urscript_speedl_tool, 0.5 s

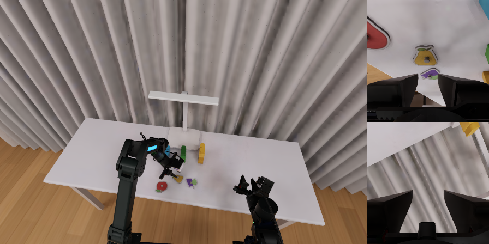R 284 754 319, 5 29 96, -89 -41 17, 47. L -30 939 428, 58 76 -29, 46 -1 89, 30. Camera 983, 0 76 65, 100 -1 0

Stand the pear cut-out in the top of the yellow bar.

speedl(in_tool([0.000, 0.001, 0.000, 0.01, 0.00, 0.00]), a=5) # right
rq_move(110) # right
speedl(in_tool([0.025, -0.002, 0.031, 0.01, 0.02, -0.01]), a=5) # left
rq_move(165) # left
